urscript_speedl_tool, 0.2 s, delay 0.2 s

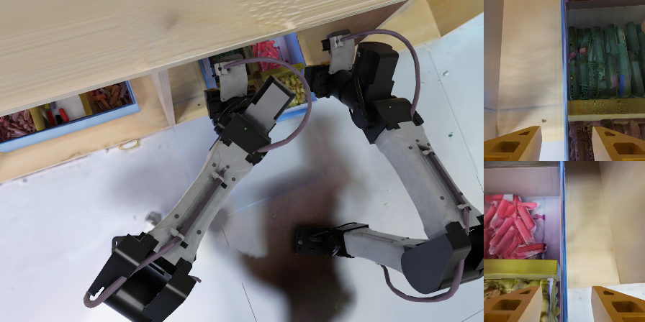R 295 639 290, -20 73 65, 96 1 29, 30. L 71 638 221, -21 72 66, 96 2 28, 31. Camera 784, 18 98 10, 98 -18 0

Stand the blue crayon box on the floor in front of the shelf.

speedl(in_tool([0.056, -0.010, 0.117, 0.00, 0.00, 0.00]), a=5) # right
rq_move(173) # right
speedl(in_tool([0.056, 0.004, 0.122, -0.01, 0.01, -0.02]), a=5) # left
rq_move(173) # left
